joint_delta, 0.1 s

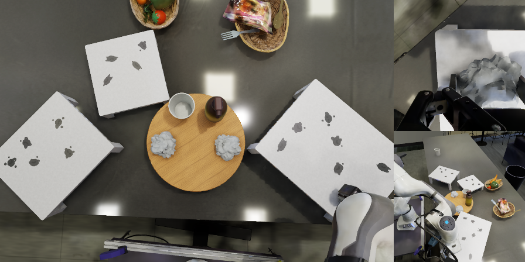R joints -23 -4 -27 -130 -1 128 -14, 328 -394 157, 2 -1 -100, 60 80 0, 76. Camera 425 20 899, 8 2 -100, 8 -100 -1

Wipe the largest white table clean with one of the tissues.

R484499482489492501477460
